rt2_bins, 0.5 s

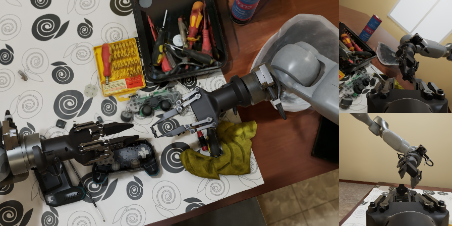R 366 -14 147, -10 99 -10, 99 11 8, 26. L 379 42 155, -6 -98 -20, -75 -9 65, 41. Camera 231 11 999, 19 -6 -98, -33 -95 0

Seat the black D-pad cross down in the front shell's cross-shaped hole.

0 126 126 120 77 93 171 198 137 144 128 183 113 109 139
